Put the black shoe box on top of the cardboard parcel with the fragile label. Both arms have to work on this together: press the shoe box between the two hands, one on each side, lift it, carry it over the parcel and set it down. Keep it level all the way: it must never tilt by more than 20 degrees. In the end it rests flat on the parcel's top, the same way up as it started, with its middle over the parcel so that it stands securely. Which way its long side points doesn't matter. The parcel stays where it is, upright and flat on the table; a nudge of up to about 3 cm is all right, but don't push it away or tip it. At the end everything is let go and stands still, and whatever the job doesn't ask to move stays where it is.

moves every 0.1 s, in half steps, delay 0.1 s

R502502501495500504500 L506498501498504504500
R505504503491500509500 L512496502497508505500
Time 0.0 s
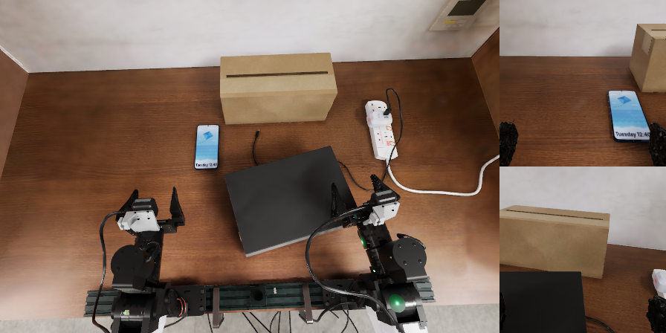C569 R555648298482506598598495519089 L441654292493517598600503507090

R508510506482500517500 L521492502493516510500
R508508506477498526500 L532486504491524513500
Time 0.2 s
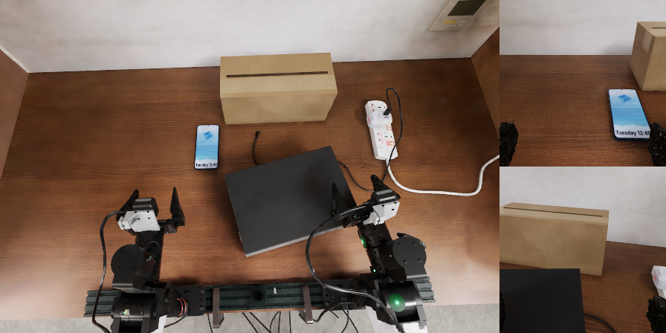C569 R556650298482509598598497518089 L441655292493518598600503506090

R506500506475496534500 L544474503492532519487
R502490505474496540500 L548456503496536520487
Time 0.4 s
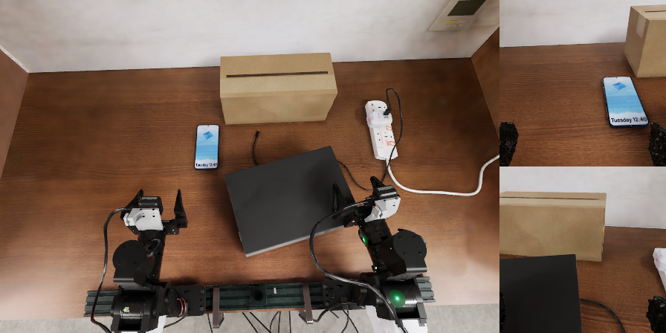C569 R558654299484519597599506516089 L444658293500525597600507498085

R499492506473494542494 L549456501498538521480
R499492506472494544494 L550460500498540521487
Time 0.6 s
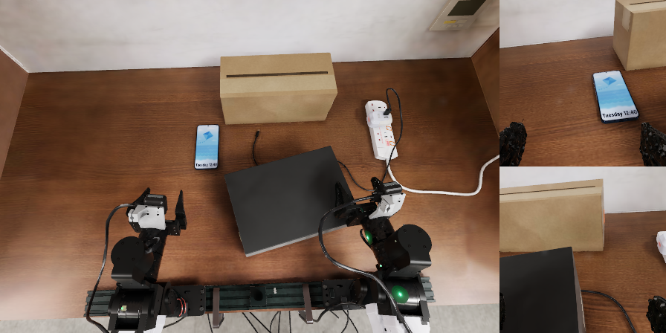C569 R559654300483524596598514514089 L446657293505528596599510492075

R499494506472496544492 L551464498498540521479
R496492507474494545495 L549466497500540521485
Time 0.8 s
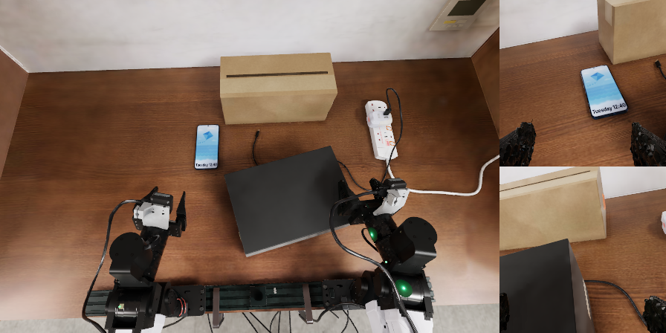C569 R561657301480533592595528510083 L450657293514533593597515480060

R495490509475496543494 L548466496500540521477
R497492510475496543500 L548470496500540521485
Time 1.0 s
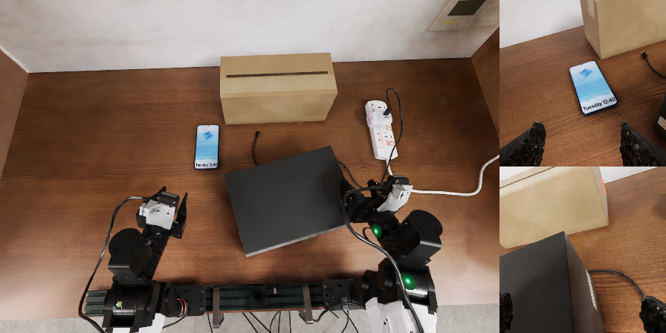C569 R562658301478538590593536508080 L453657292519536591595518473049

R497492510475496543494 L546470495503540520478
R500492509475496543500 L545472492504542518485
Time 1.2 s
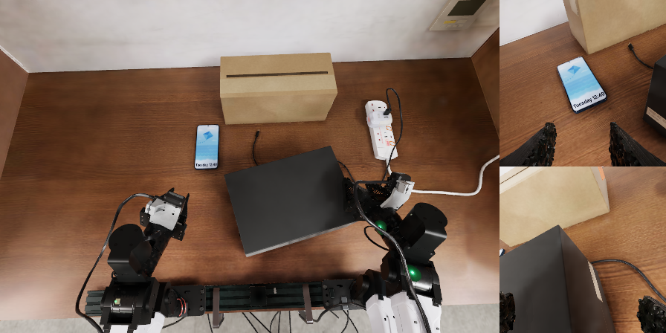C569 R563660302473545585587549502075 L456658292527540588590522463032

R499490511476496544495 L546474491504542518480
R499488511479496543500 L546474491504542518487
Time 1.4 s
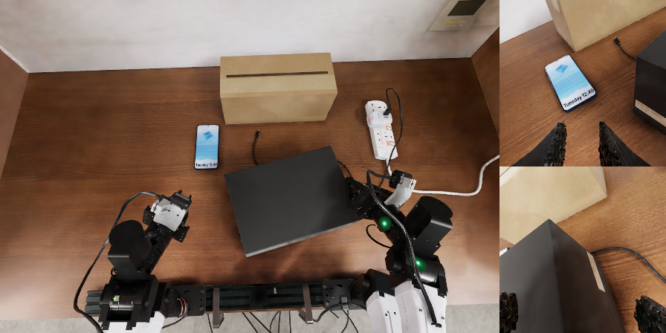C569 R564662302469550581582558496072 L459659291533544583585524453019

R500488513479498543500 L542476489504542518488
R501488512479498543500 L541478488505542516494
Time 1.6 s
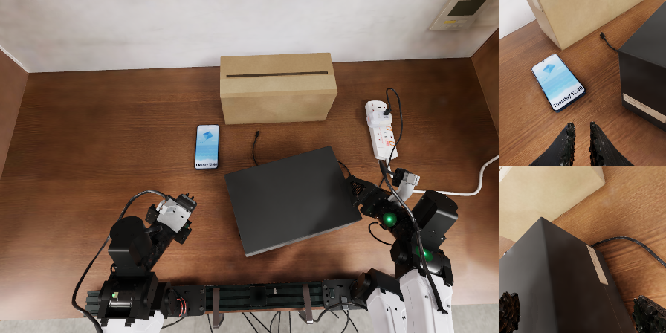C569 R565663303465552578577564491071 L461660290537547580581526448011

R502488513479498543500 L542478486506544514491
R504488514481498544500 L542480486508544515494
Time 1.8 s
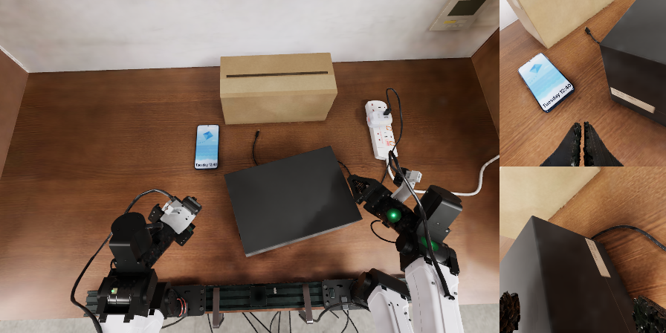C569 R566665303459555573567572482071 L464662288543551574573527438000

R505488516481498544500 L540480485509544514500
R505490516481498544500 L540480485509544514500
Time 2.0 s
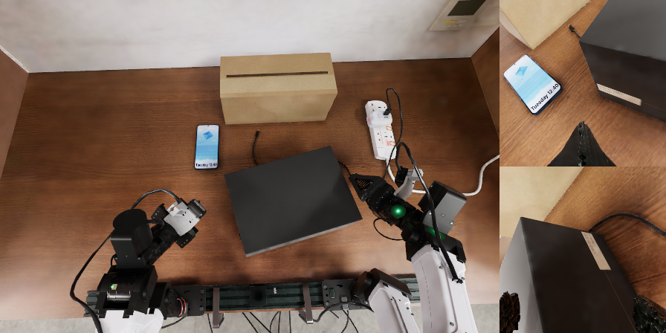C569 R566667303454556569560577477071 L465663287547554570568528433000

R507488520483500543500 L538482484508544511500
R508490518486500543500 L538482484509544512500
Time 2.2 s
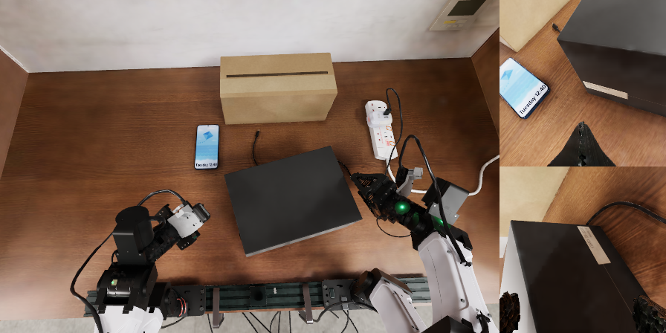C569 R567669304447556564548582468071 L468665285552558563559529424000

R509492516486502543500 L535484485510542510500
R508490515489502537500 L532480488511540508500
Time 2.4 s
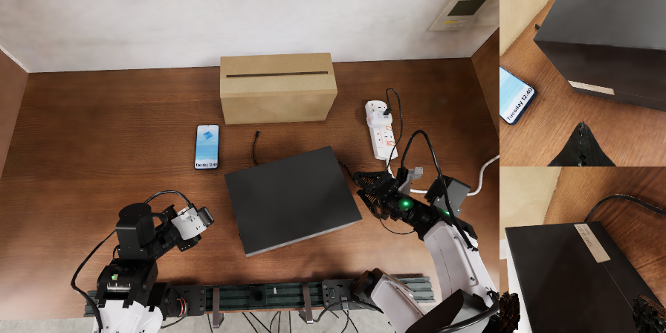C569 R568671305443555561541583463071 L469666284555560558553529420000

R507488517492500532500 L527478492511534506500
R507486517495500527500 L523476494512530504500
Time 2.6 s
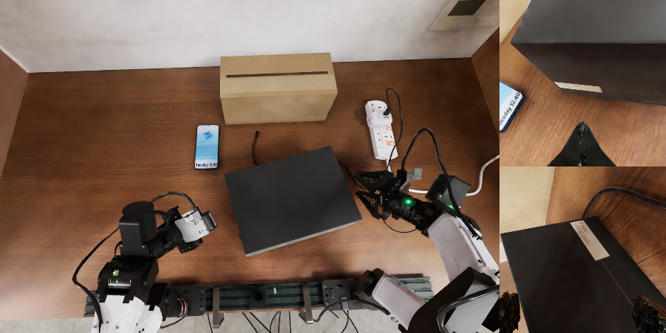C569 R569672305439553558533584458071 L471667282558562553545530416000

R509486516497502523500 L522474496510526503500
R508488515498502521500 L521476495510526503500
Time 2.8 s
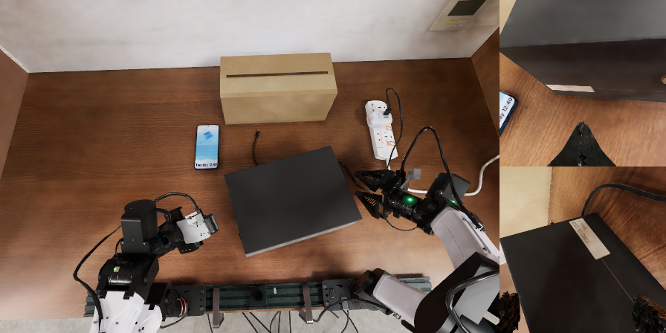C569 R569673305436551557527585454071 L472668281560563549540530413000

R508488515499502518500 L519474499511522501500
R508488515498500517500 L518474501512520499500
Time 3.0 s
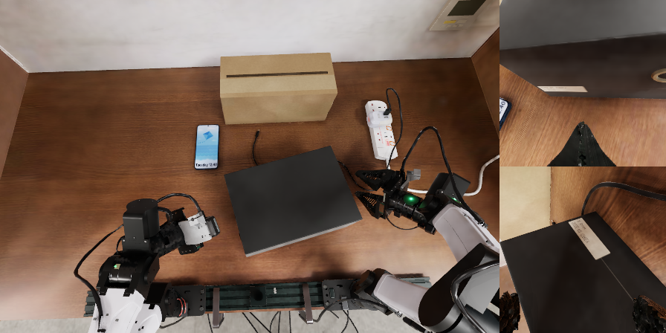C569 R569674306433550556522585451071 L473669280561565546534530411000

R509488514498502517500 L517474502510518499500
R509486514502502513500 L516472504508514498500
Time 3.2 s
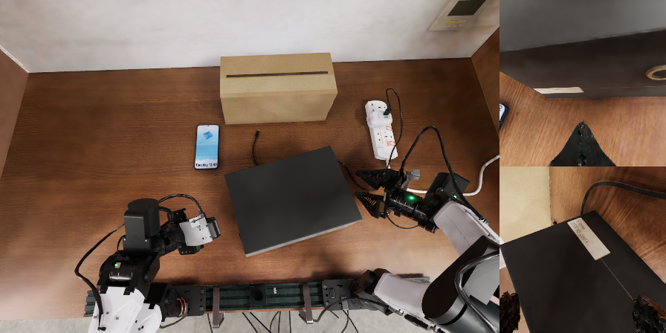C569 R570674306432549555520584450071 L473669279562565545532531411000

R507484513505500507500 L513470505508512498500
R505482512506500506500 L511466508509510496500
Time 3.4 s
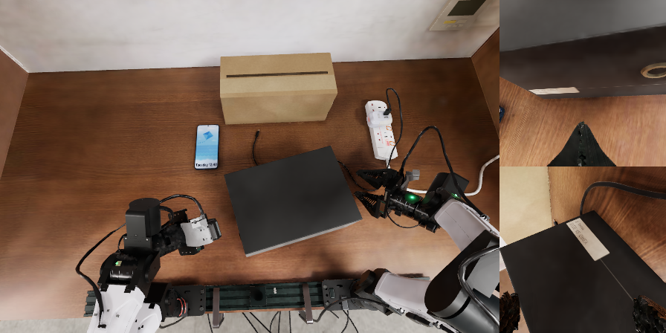C569 R570674306431548555518584449071 L474670279562565543530531410000

R507484513506500506500 L510466510509508496500
R505484512507500504500 L510468510509508496500
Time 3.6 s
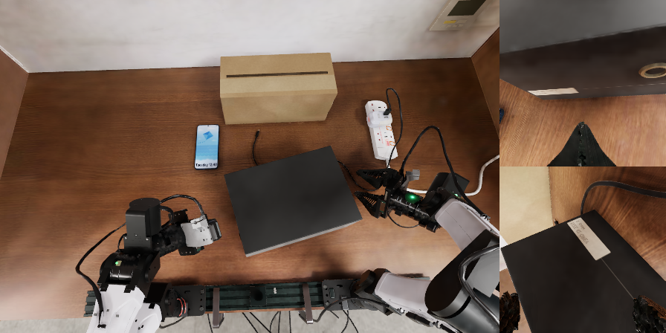C569 R570674307431547555517584449071 L474670279563565542529531409000

R504488509505500503500 L510468510509506496500
R502492505 L508476506507506495500
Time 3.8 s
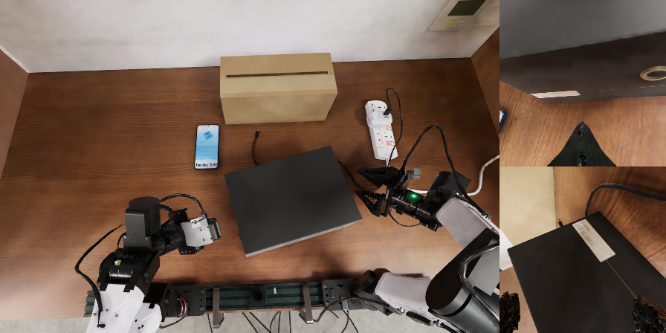C569 R570673307431546555516585450071 L474668279563564543528532410000

R501496503 L507486504504504497500
L504492502
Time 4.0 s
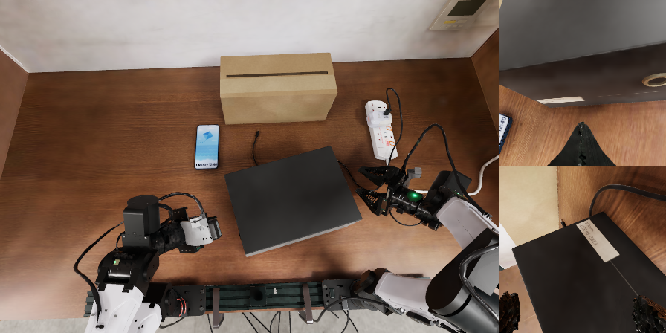C569 R570672308430545556516585451071 L475667280565563543527534410000

L501496503
hold
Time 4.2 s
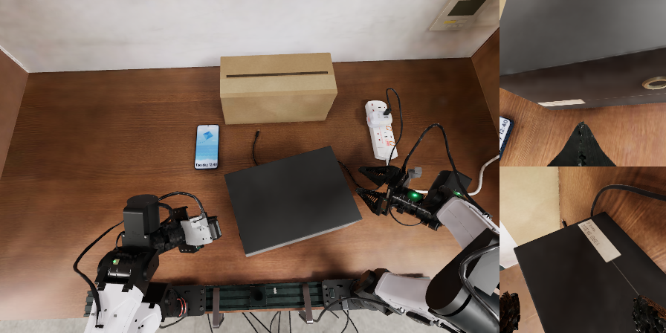C569 R570672308430545556516586451071 L475666280565563543527534410000

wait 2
R493512496 L508512502
R486524492 L519524503
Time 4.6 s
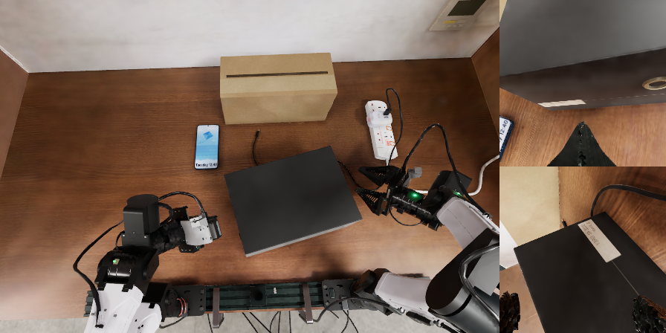C569 R570672308430545556516586451071 L476665280566562543526535410000

R469540481 L531544501
R453554465493502505500 L535572494487492502500
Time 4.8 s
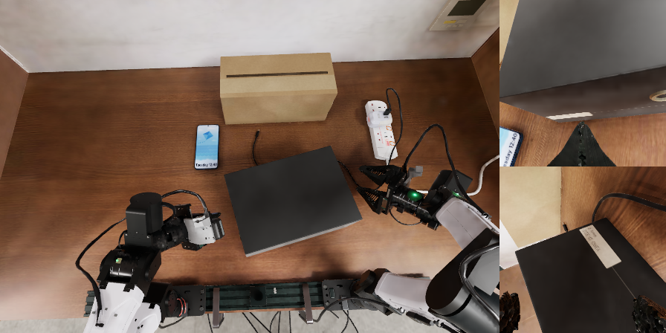C569 R571674308432544558518587454071 L480664282569558544523541412000

R444544465490500506500 L529574493482488504500
R445526468489500508500 L520562497481484506500
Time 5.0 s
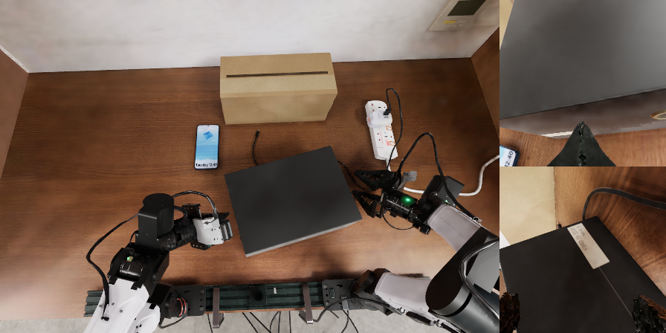C569 R568677306432544558517587454071 L484667282570557543521541411000

R456510476492500507500 L512542499484486505500
R461506479492498507500 L506532497487490502500
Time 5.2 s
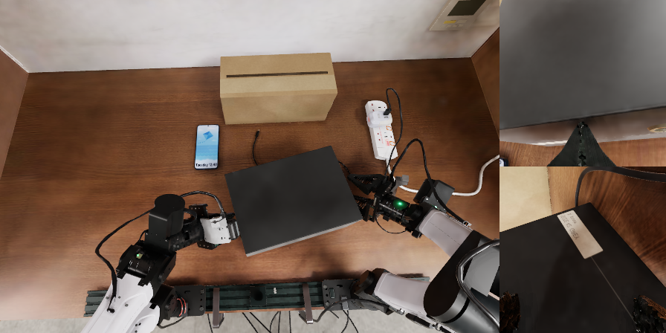C569 R564679305431543558516587453071 L486668282570558542522539411000

R464504478493496510500 L506524489489496499500
R464502478494494511500 L510514485491502495500
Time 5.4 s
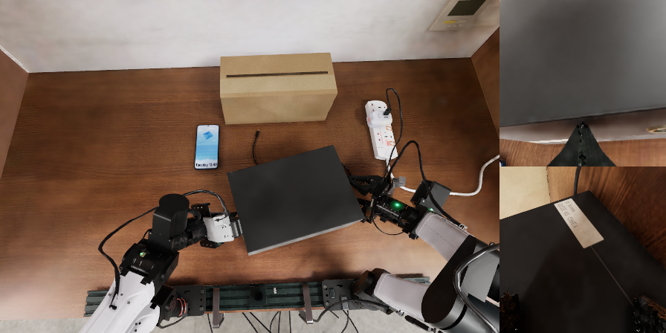C569 R563679304431543557515587452071 L487669283569558543523538410000

R451496469495488518500 L519502481493508492500
R437490461496484525500 L528490477496514486500
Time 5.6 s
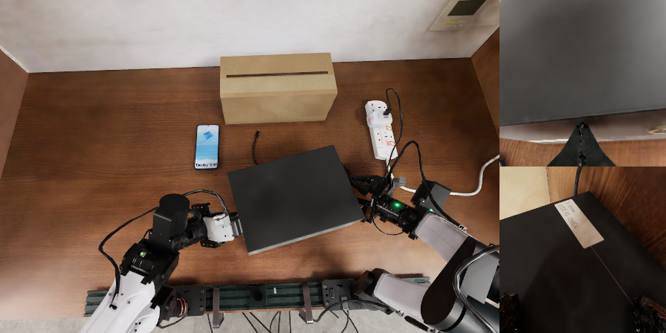C569 R563679304431543558515587452071 L487669283569558543524537410000

R431476463500480530500 L534476475499518486500
R428462461503478533500 L539460473501522482500
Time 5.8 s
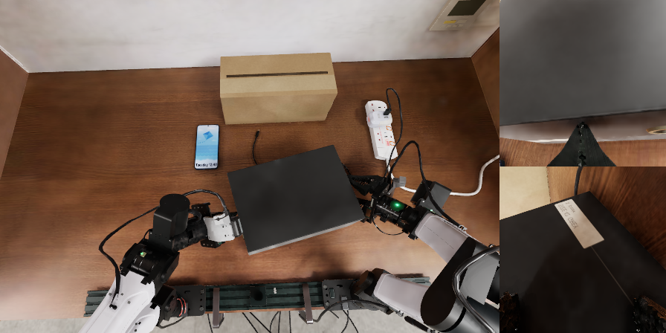C569 R563679304431544558515587453071 L488669283569558543524537410000

R426444465505476537500 L539446473501522480500
R425428466509474539500 L541436474502524479500
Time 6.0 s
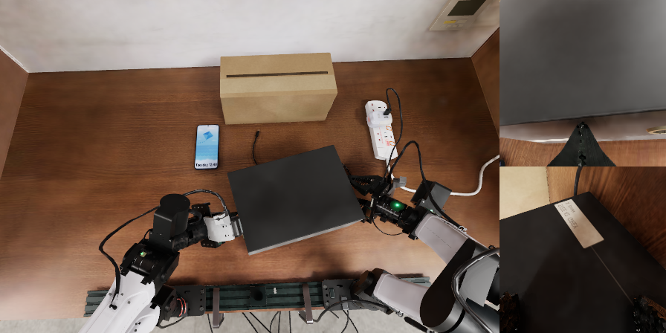C569 R563678304432545558515586451071 L487669282569559542524536410000

R427416472512474541500 L543424475505524478500
R426406476517474541500 L542412477508524477500
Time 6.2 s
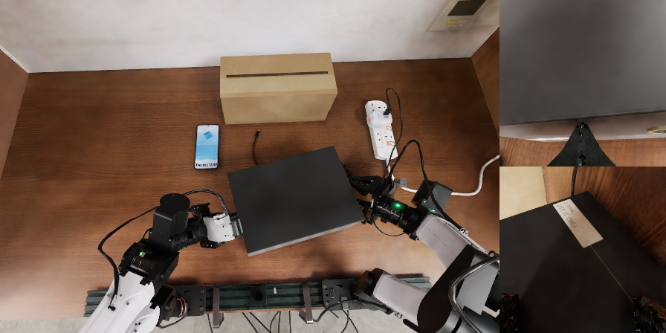C569 R563678303432546557516585450071 L487668282568560541524535409000

R426398481517474543500 L544404478510526478500
R426394481517474543500 L543400483511526476500
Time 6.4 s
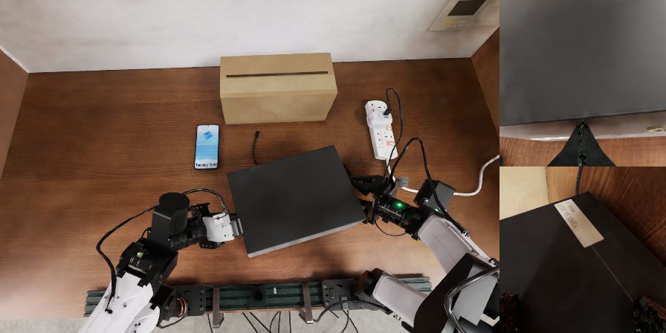C569 R563674303432547557517585450071 L487665281568561541524534409000

R429390484516474543500 L544398485515526476500
R428388486515474544500 L542398486515528476500
